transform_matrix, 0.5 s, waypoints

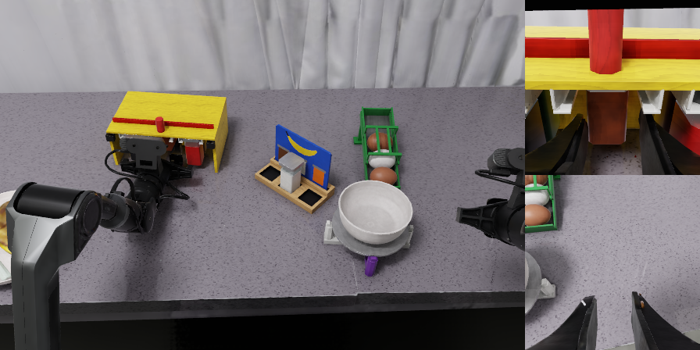R 232 -351 186, 73 -14 -66, -18 -98 0, 23. L 550 199 42, 99 -13 -9, -13 -99 -1, 42. Camera -251 0 726, 72 0 -69, 0 -100 0
right matrix: 0.654 -0.182 0.734 0.232 -0.119 -0.983 -0.138 -0.351 0.747 0.003 -0.665 0.186; gripper: 0.023
left matrix: 0.086 -0.132 0.987 0.550 -0.020 -0.991 -0.131 0.199 0.996 -0.008 -0.088 0.042; gripper: 0.042

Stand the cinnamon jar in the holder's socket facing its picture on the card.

right matrix: 0.654 -0.182 0.734 0.232 -0.119 -0.983 -0.138 -0.351 0.747 0.002 -0.665 0.185; gripper: 0.024
left matrix: 0.093 -0.119 0.988 0.577 -0.006 -0.993 -0.119 0.202 0.996 0.005 -0.094 0.044; gripper: 0.041
